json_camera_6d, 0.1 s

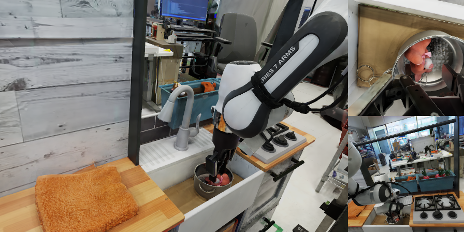R 133 179 689, -9 89 44, -65 28 -71, 49. Camera 519, 13 -89 -44
{"arm": {"position": [0.133, 0.179, 0.689], "rotation": [0.756, 0.350, -0.553, -0.647, 0.278, -0.710], "gripper": 0.049}}

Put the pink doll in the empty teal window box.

{"arm": {"position": [0.132, 0.190, 0.698], "rotation": [0.759, 0.339, -0.556, -0.645, 0.281, -0.710], "gripper": 0.050}}
